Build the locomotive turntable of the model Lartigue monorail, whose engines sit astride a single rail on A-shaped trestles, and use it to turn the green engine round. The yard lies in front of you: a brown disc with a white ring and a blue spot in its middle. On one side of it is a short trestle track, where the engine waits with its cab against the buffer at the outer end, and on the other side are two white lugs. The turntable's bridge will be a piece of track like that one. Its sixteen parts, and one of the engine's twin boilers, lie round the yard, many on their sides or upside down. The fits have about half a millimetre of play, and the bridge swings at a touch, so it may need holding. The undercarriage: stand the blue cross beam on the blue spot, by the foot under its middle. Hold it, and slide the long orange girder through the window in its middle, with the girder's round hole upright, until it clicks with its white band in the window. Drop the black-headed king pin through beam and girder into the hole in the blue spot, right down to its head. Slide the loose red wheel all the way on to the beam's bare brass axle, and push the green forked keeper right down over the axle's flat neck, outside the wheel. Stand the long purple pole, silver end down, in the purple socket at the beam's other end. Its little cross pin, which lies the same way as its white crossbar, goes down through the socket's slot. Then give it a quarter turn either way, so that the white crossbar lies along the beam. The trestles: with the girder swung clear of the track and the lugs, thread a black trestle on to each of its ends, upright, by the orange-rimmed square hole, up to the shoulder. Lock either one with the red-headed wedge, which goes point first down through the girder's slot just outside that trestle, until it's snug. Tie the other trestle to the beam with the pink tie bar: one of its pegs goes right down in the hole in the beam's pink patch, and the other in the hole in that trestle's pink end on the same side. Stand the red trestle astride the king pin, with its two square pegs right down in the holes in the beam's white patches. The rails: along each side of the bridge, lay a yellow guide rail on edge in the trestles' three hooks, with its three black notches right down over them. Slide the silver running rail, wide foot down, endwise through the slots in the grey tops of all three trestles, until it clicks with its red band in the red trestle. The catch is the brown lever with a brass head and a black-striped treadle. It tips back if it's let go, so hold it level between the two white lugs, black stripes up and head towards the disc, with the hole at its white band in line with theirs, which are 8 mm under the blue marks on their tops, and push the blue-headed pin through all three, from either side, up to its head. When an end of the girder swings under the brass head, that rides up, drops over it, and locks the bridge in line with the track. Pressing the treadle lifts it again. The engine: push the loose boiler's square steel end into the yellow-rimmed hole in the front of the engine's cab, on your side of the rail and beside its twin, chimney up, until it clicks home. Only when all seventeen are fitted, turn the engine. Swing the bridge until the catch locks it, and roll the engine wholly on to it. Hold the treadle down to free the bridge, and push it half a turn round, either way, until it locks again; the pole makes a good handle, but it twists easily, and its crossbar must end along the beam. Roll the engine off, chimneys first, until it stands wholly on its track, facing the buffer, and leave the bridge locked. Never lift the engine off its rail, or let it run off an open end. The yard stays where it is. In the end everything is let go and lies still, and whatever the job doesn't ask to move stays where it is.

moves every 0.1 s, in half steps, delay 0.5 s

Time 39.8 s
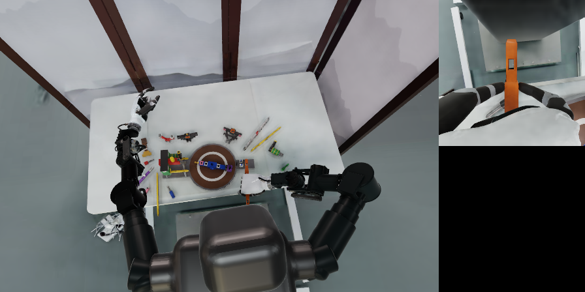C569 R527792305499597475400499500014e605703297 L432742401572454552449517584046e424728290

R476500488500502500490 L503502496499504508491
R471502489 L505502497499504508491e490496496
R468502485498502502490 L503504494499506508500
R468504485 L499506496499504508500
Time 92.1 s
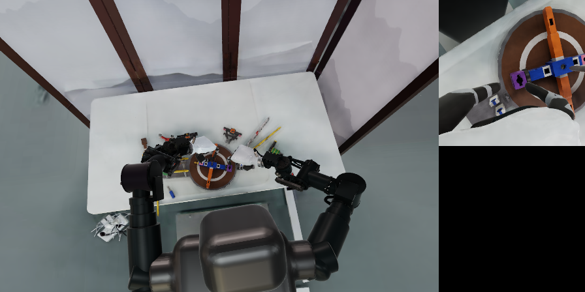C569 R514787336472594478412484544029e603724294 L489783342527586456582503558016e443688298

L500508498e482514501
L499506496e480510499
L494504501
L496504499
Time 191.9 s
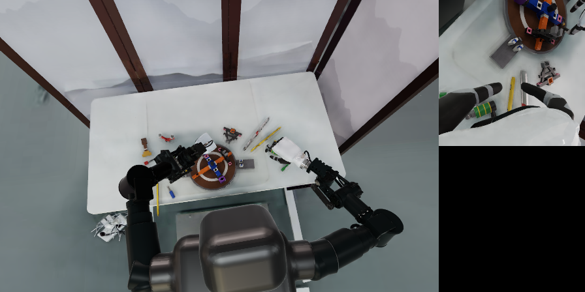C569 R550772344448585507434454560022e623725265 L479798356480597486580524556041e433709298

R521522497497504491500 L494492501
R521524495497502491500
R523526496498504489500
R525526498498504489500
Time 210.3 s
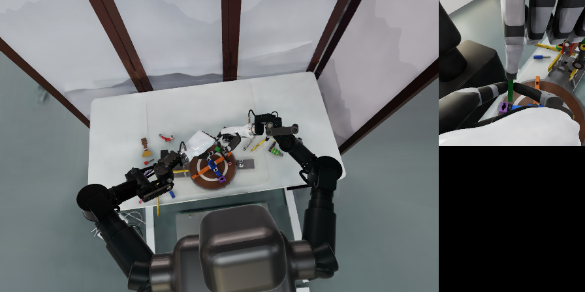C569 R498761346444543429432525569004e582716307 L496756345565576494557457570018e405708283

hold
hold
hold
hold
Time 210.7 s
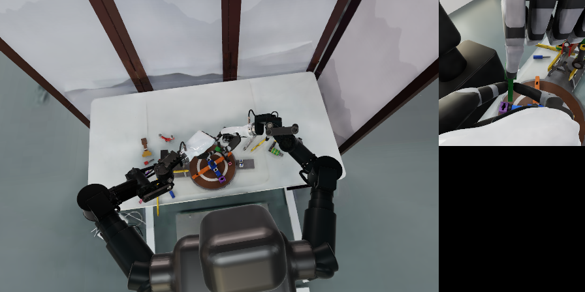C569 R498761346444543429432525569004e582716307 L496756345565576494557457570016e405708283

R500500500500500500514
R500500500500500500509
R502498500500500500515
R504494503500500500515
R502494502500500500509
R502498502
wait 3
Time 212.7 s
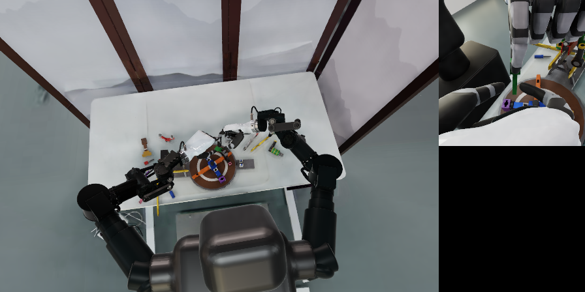C569 R501758349444542429432525569017e582713308 L496756345565576495557457570016e405708283

L486520514499508518490
Re498486502 L488518514499508516490
Re498484502 L486518514500506512490
R497492504 L486518514500504510490
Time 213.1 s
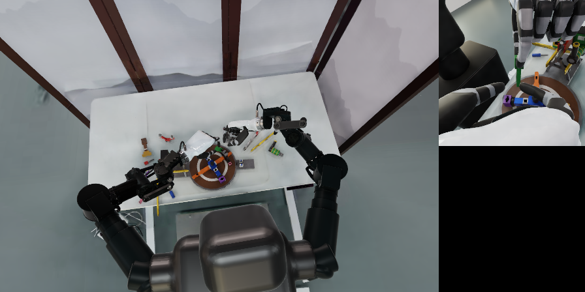C569 R505756351442543431434524571017e584711307 L495757345564577494557458570016e405708283

L484520514500502512490
R502504498 L486520512500504512490
L486520512498504510490
L484520514498504510490
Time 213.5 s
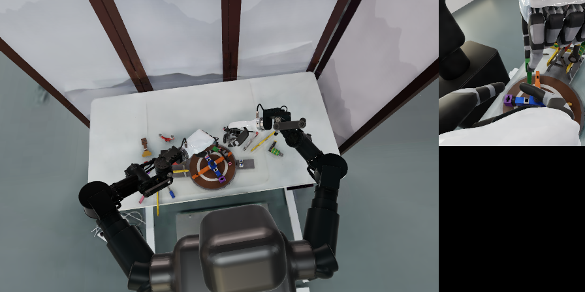C569 R505756350442543431434525571017e584710307 L493761347554583489565466568016e407706285

L484520514500504510490
L490512511501502506490
Re496486501 L490512509499502506490
Re495484503 L488518510499504508490
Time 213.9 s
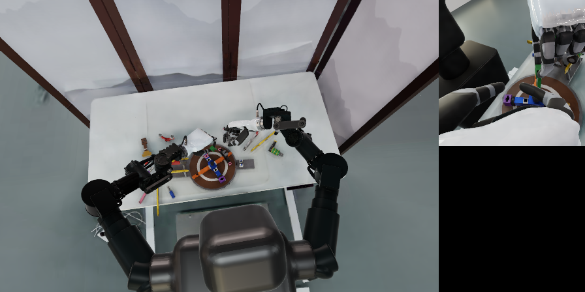C569 R505756351442543431434524571017e584709307 L490766349547587488569472566016e408706286

R497494504 L486522512500504510490
L486522512500504510490
R502504498 L486522512498504510490
R500504498 L486522514498504510490
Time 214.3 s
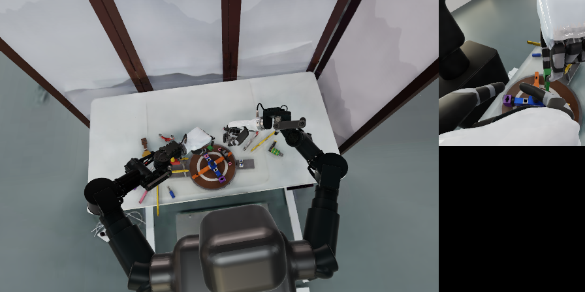C569 R505756351442543431434525571017e584709307 L487769351542590486572476565016e410706287

L486522512500504510490
L488518510501504508490
L490518509499504508490
L490520509498502510490
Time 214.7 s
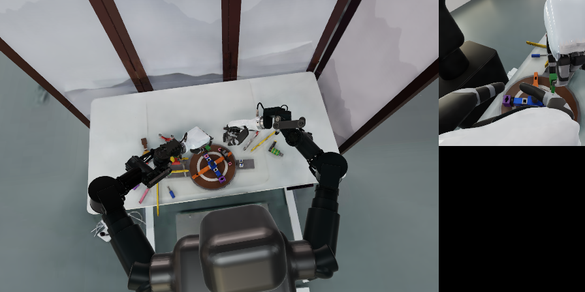C569 R505755351442543431434524571017e584707308 L484774353536592484575482563016e412707288

Re496486501 L491520507499502508490
Re496486501 L493518507499504508490
R498492502 L491518507499504508490
L493516505499502506490
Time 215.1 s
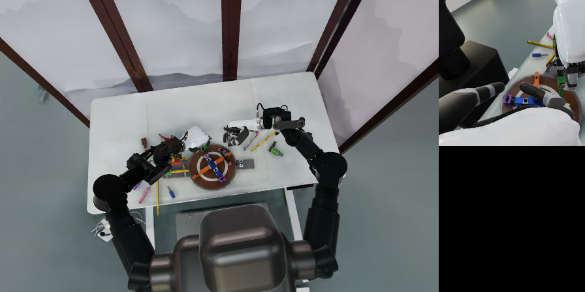C569 R505756351442543431434524571017e584707308 L482778355530594483578487561016e414707290

R502506498 L493514505499502506490
R502506498 L493516503
L495514503499502504490
L494514501499502504490
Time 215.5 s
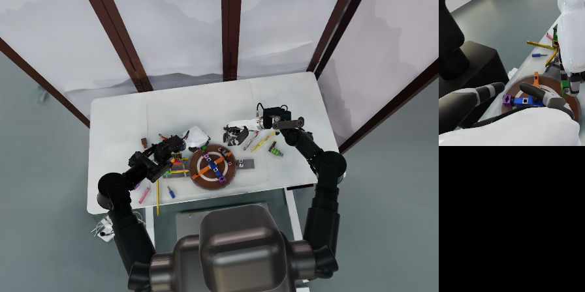C569 R505755351442543431434524571017e584705308 L480782357524595481580492560016e417708292

L496508501
L496508499
Re496488501 L498510500500500502490
Re496486501 L498512500
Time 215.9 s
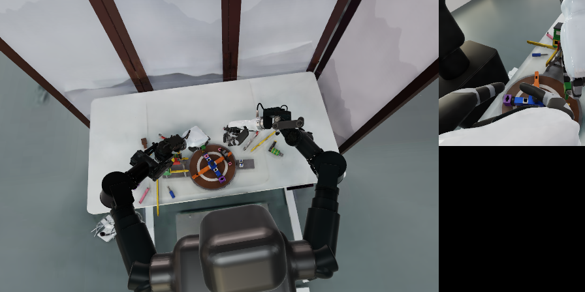C569 R505756351442543431434524571017e583705308 L479785358520596480581495559016e419709292

R498494502 L498510502499500504490
L496510501
R502504498 L496508501
L496510501
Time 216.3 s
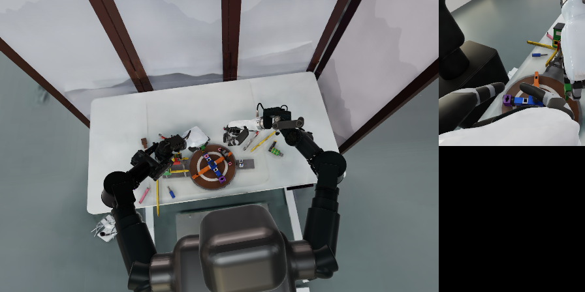C569 R506756351442543431434525571017e583705308 L479786358519596480581496558016e419710293

L496510501502502502490
L498510500
L498510500
L498512500498500502490
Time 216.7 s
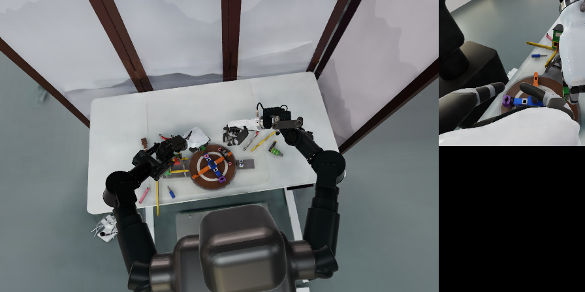C569 R505755351442543431433524571017e583704308 L479788358518596480581497558016e420711293

L496510499
L498506500
L498504500
hold
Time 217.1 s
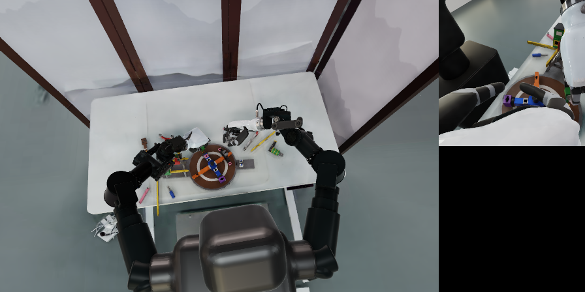C569 R505756351442543431434524571017e583703308 L478790358517597480582498557016e421711293

hold
hold
hold
hold
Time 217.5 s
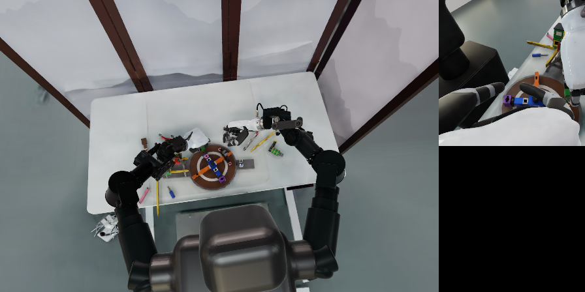C569 R505756351442543431434524571017e583703308 L478791358516597480582498557016e421712294

hold
L497506504500502500490
L497512506500504500490
L499516504
L502516500
L502510498
L502510500
L500512500
L500512498
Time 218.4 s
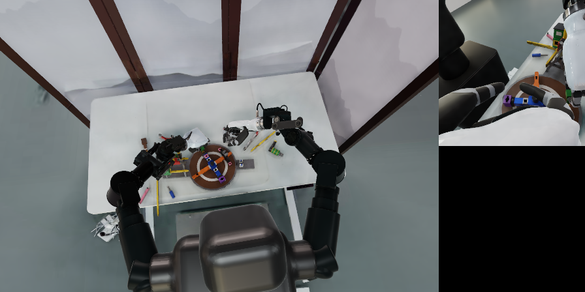C569 R505756351442543431434524571018e583703308 L478793359516597479583499556016e422713294

L500508500
L502506500
L500506500
L500504500
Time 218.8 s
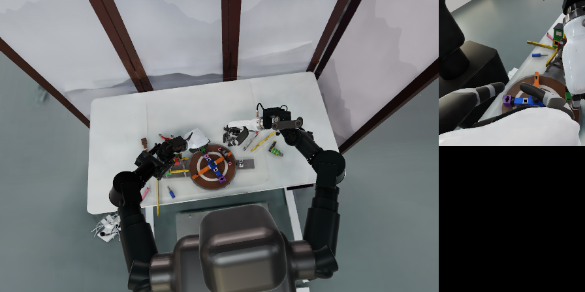C569 R505756351442543431434524571018e583703308 L478795359516597479583499556016e423715294

hold
hold
hold
hold
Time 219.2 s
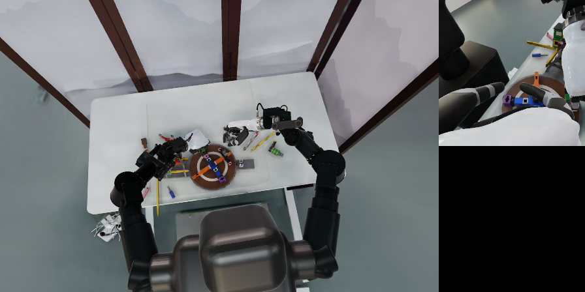C569 R505756351442543431434524571018e583703308 L478797359516596479583499556016e424716294

L500504500
L498504500498498498490
L498504498
L499504496
L499504496
L499504496
L499504494
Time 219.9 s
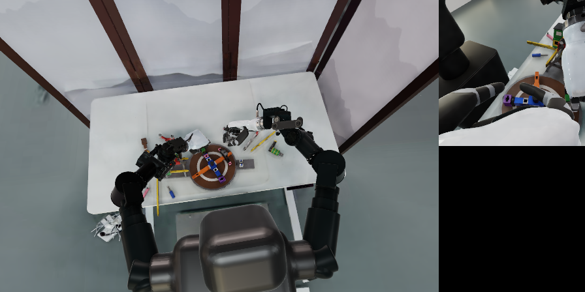C569 R505756351442543431434524571018e583703308 L478797359516596479583498556016e424717294

L501504494
L501504494
L501504494
L501504494
